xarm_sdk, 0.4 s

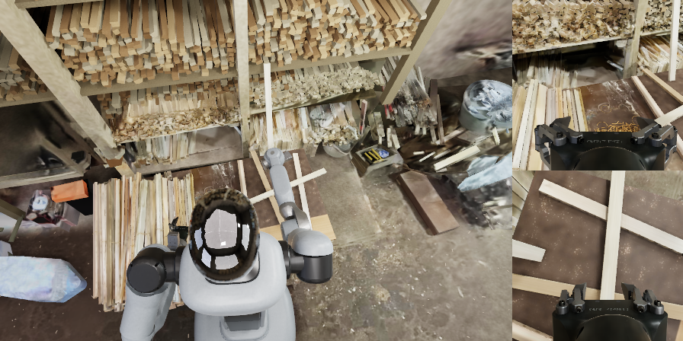R 554 -215 120, 8 -14 -99, -89 -45 -1, 55. L 315 225 267, 83 -11 -55, -13 -99 1, 102. Camera -174 -48 1597, 47 -3 -88, -6 -100 0
right.set_servo_cartesian([553.8, -214.6, 120.0, -179.3, -9.5, -63.4])
right.set_gripper_position(462)
left.set_servo_cartesian([315.4, 224.6, 266.6, 179.4, -56.4, -6.9])
left.set_gripper_position(850)

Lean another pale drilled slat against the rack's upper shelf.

right.set_servo_cartesian([536.2, -224.5, 66.9, -180.3, -5.2, -68.5])
right.set_gripper_position(468)
